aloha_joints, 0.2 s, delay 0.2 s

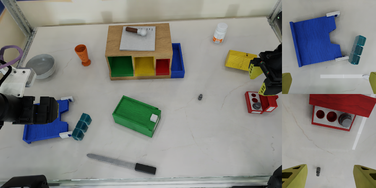R joints -8 101 81 -74 -9 77, 307 -323 112, -5 17 -98, -99 -10 3, 53. L joints 3 51 54 -68 0 5, 199 315 181, 41 3 -91, -1 -100 -4, 93. Camera -41 14 619, 54 4 -84, -1 -100 -5
[0.057, 0.898, 0.946, -1.187, -0.006, 0.089, 1.00, -0.140, 1.766, 1.419, -1.292, -0.155, 1.339, 0.57]

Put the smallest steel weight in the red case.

[0.057, 0.898, 0.946, -1.187, -0.006, 0.089, 1.00, 0.166, 1.786, 1.439, -1.290, 0.041, 1.531, 0.58]
